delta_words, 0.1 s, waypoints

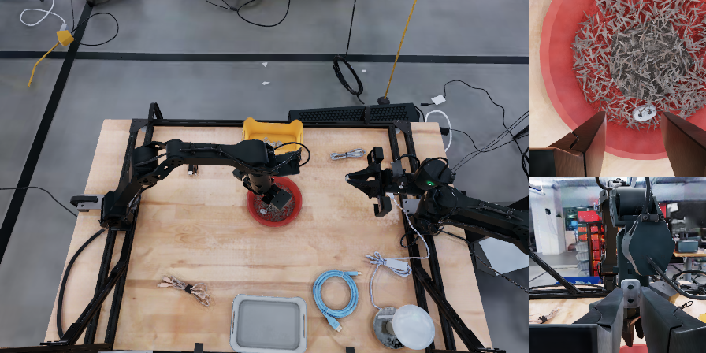R 217 778 358, -99 -14 3, 3 1 100, 8. L -8 940 380, 7 100 0, 76 -5 -64, 30. Camera 1015, 0 91 43, 100 0 0

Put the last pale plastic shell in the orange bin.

R right 0 tipnear 1 close 8 L right 1 down 39 near 29 tipnear 1 ccw 1 tipleft 3 open 1
